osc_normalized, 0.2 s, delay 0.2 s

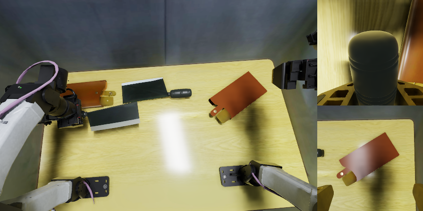R 269 -350 299, 46 0 -89, 1 -100 1, 88. L 255 296 91, 4 2 -100, 99 12 4, 32. Camera 94 17 697, 28 -2 -96, -7 -100 0

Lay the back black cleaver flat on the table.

[0.000, 0.000, 0.000, 0.000, 0.000, 0.000, -0.88, 0.030, -0.168, -0.010, 0.005, 0.004, -0.131, 1.00]
